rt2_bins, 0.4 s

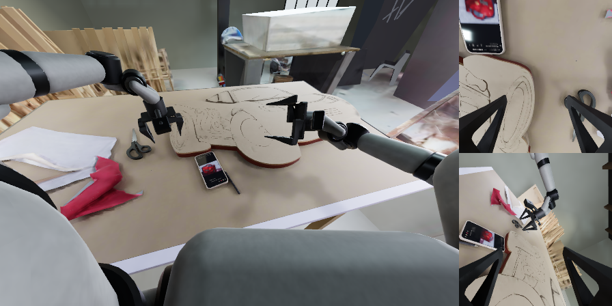R 433 -51 200, 0 100 0, 57 0 82, 89. L 475 293 101, -7 -4 -100, -47 88 0, 89. Base. Camera 67 61 442, 69 1 -72, 2 -100 1

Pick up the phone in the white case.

0 128 128 128 128 128 128 0 104 65 121 131 124 123 0 128 128 128
